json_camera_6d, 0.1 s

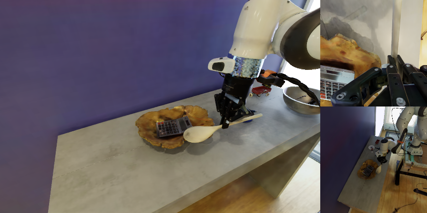R 209 58 506, -6 87 49, 33 48 -81, 8. Camera 442, -4 -84 -54
{"arm": {"position": [0.209, 0.058, 0.506], "rotation": [0.941, -0.112, 0.318, 0.332, 0.476, -0.814], "gripper": 0.008}}

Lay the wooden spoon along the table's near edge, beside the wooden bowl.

{"arm": {"position": [0.230, 0.083, 0.487], "rotation": [0.889, -0.152, 0.432, 0.450, 0.469, -0.760], "gripper": 0.000}}
